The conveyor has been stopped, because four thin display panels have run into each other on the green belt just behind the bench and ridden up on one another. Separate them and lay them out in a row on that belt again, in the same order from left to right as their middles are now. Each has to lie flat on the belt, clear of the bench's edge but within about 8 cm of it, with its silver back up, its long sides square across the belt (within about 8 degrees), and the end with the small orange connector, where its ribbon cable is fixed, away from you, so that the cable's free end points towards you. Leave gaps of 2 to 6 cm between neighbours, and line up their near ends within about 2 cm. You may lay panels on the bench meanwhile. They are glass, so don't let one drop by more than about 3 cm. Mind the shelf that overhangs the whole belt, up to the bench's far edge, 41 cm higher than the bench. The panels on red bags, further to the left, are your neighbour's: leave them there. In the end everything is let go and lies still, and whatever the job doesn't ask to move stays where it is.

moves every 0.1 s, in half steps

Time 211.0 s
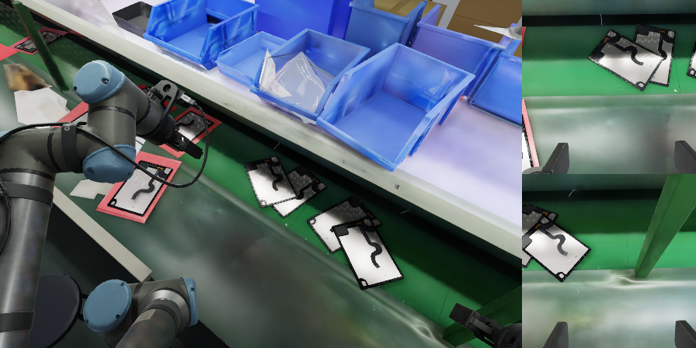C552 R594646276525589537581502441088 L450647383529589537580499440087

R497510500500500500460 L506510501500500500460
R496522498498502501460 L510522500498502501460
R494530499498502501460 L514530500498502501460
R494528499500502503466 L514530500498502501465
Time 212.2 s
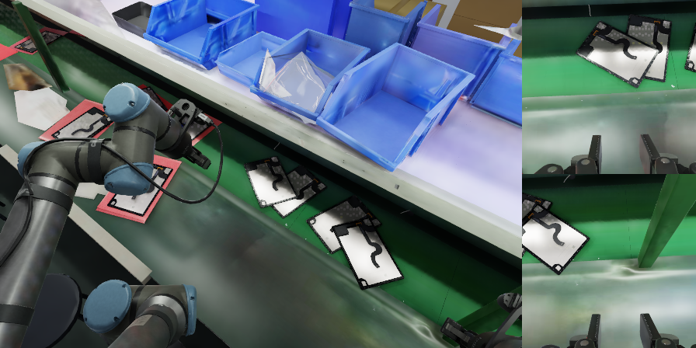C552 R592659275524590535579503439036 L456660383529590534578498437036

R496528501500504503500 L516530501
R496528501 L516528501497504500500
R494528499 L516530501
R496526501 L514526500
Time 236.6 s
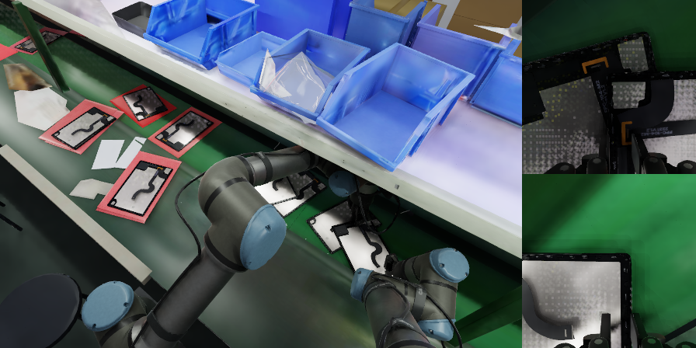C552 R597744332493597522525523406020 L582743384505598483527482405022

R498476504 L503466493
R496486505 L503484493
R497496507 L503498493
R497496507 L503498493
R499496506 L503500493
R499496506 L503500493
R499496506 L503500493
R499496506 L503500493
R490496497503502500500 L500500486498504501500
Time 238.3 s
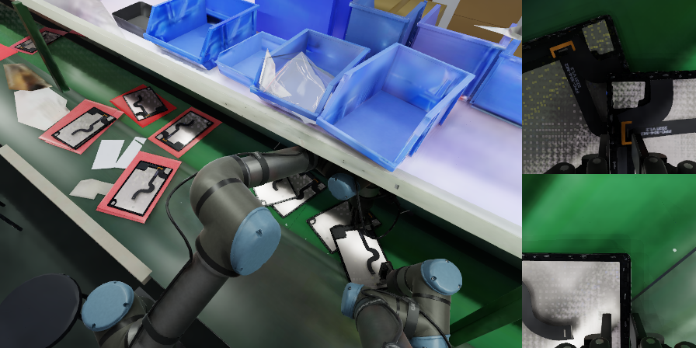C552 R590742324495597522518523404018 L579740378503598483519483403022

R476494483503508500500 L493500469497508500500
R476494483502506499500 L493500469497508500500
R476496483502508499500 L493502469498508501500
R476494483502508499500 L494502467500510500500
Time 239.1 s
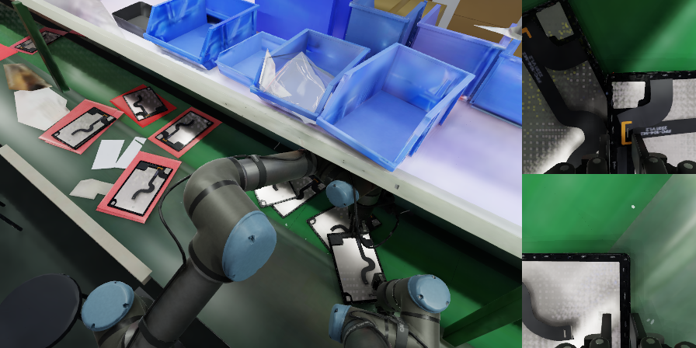C552 R582742316497597523509523403018 L576740370502598482510482402022

R476494483502506499500 L493502469500508500500
R474494484503506500500 L493502469498508501500
R474494484503506500500 L491502467498508501500
R479494488503506500500 L492500471498508501500
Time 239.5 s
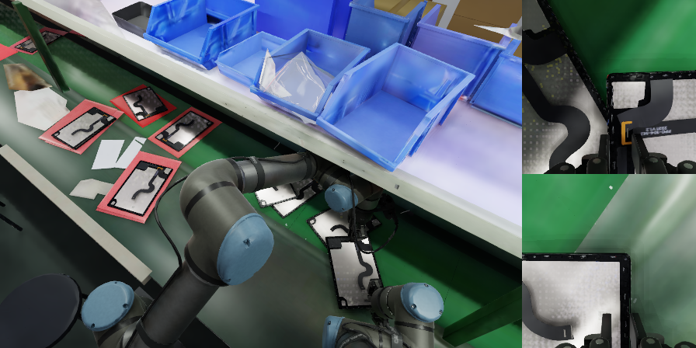C552 R577742311499597523504523403018 L574740366501598482505482402022

R479494488502506499500 L492502471499508498500
R478494486503506500500 L494502470499508498500
R474494484503508500500 L491502467498508501500
R476494483503508500500 L493502466498508501500
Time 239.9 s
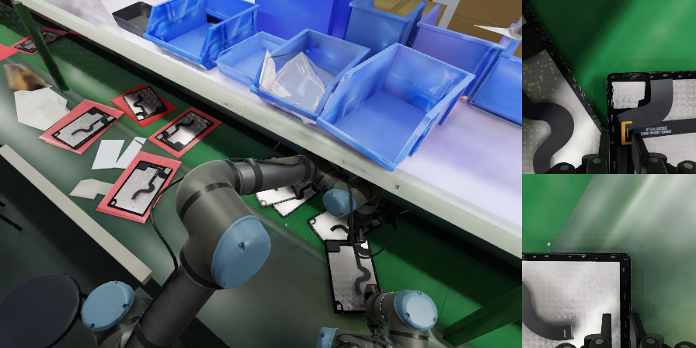C552 R574742308499597523500523403018 L573740363501598482501482402022

R475494486502508499500 L491502467498510501500
R477494485502508499500 L491502467500510500500
R479494488503506500500 L494502470498508501500
R479494488503506500500 L491502470498506501500
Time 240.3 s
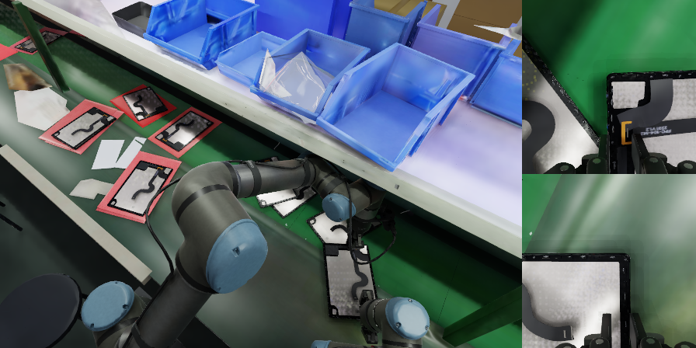C552 R570742304501597523495523403018 L571740359499598483496483402022

R476494487503506500500 L491502470498508501500
R474496484502508499500 L490502465498508501500
R476496483502508499500 L492502464498510501500
R477494485502508499500 L491504467497508500500
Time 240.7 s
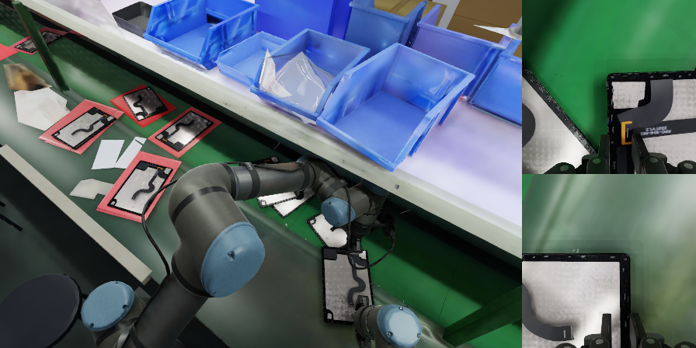C552 R566742300502597523491523403018 L570740355498598482492482402022

R477494485503506500500 L490502465499510498500
R479494488503506500500 L491504470500508500500
R479496488503506500500 L493502469498508501500
R479494488503508500500 L491502470498508501500
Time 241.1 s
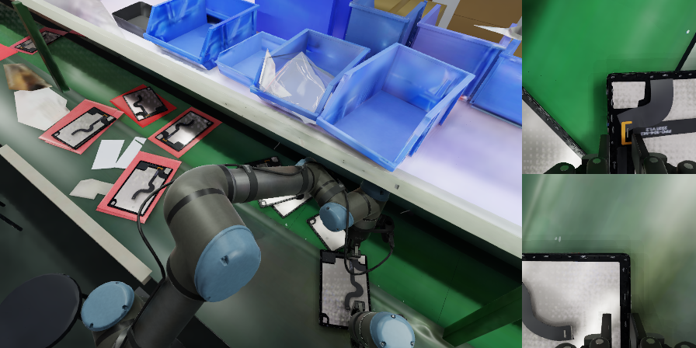C552 R561742296503597523486523404018 L568740350498598483487482402022

R476496483502508499500 L489502464498508501500
R476494483502508499500 L489502464498508501500
R474494484502508499500 L489504464498508501500
R477494485503508500500 L490504465498510501500
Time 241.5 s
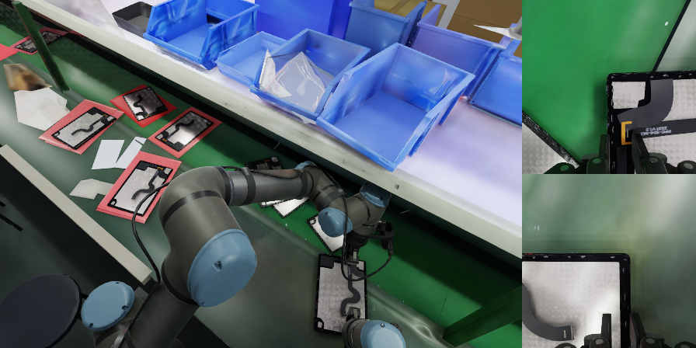C552 R557742293504597523482523404019 L566740346497598483483482403022

R479496488503506500500 L491504467498508501500
R482496488503506500500 L491502470498508501500
R483496490 L491502470498506501500
R483496490502506499500 L491502470498506501500
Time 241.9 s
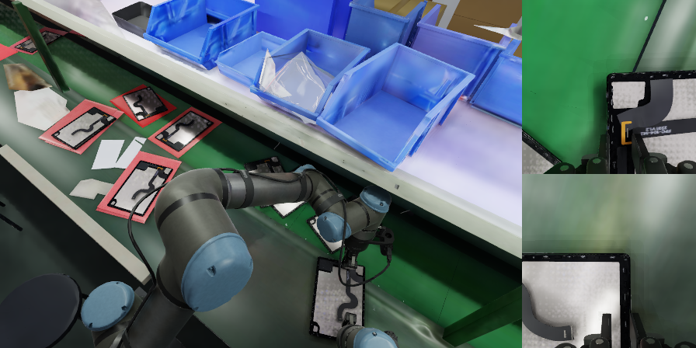C552 R553742289505597523478523405019 L565739342496598483478483404022

R484496492 L492504471498506501500
R485494493502506499500 L492504474498506501500
R488494494 L494504475498506501500
R489494495503504500500 L494504477
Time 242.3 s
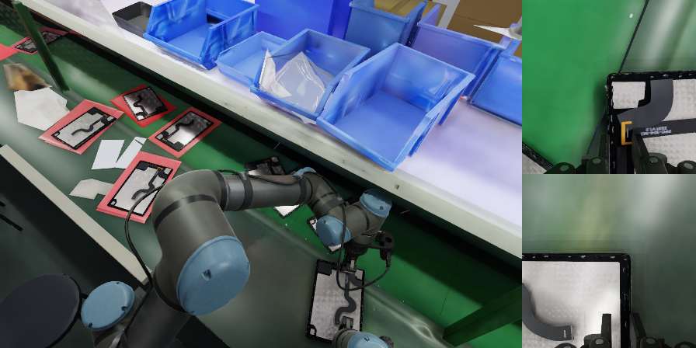C552 R551742286506597522475523406019 L564740339496598483476483405022

R489496495503504500500 L494504477498504501500
R490496497 L493504480
R492496499 L495502479498506501500
R492496499502502499500 L495502482
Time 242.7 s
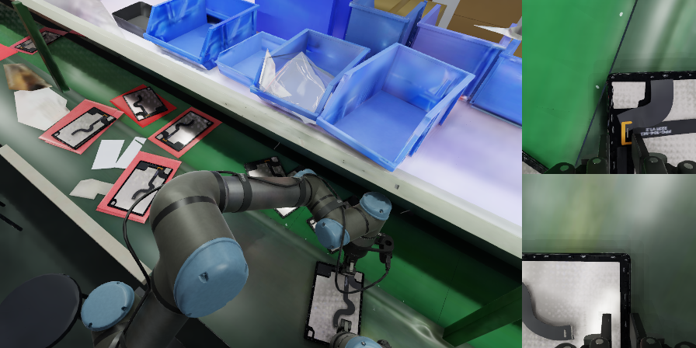C552 R549742285506597523474523406019 L563739338496598483474483405022

R493496500 L495502482
R494496499502504499500 L495504482
R496496501 L496504483498502501500
R496496501 L496504483
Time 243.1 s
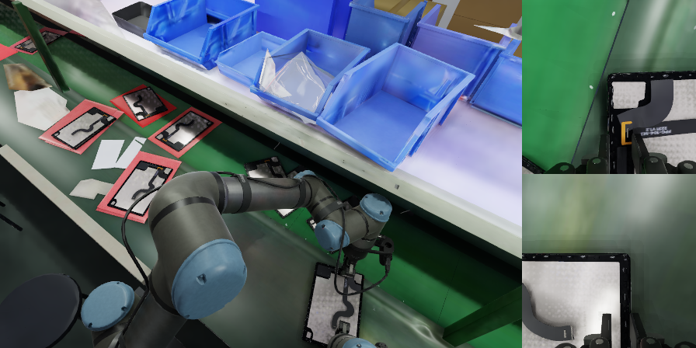C552 R548742284506597522472523407019 L563739336495598483473483405022

R497496502 L497504485
R500498503 L497506485
R500498503 L498508487
R499500506 L496510488
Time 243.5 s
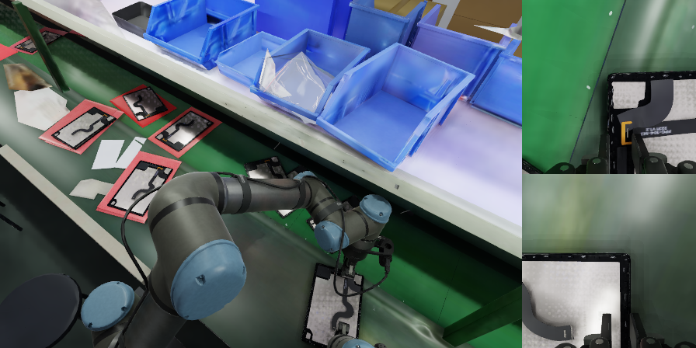C552 R548742283506597522472523407019 L563740336495598483473483405022

R499500506 L498510490
R500502507 L498510490
R500500507 L498512490
R500500507 L498514490
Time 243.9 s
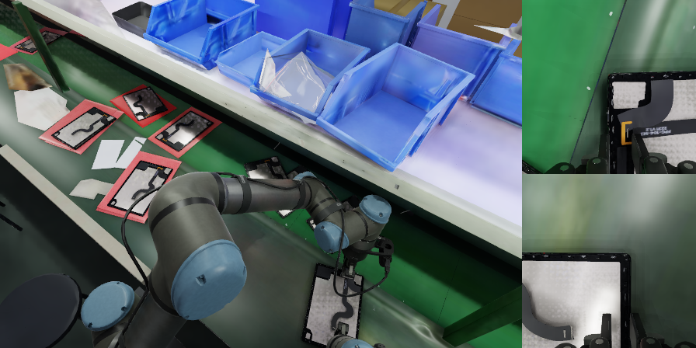C552 R548743284507597522472523407019 L563740336496599483473483405022

R499500506 L496514491
R499500506 L495512489
R499500506 L495510489
R500500507 L498512490
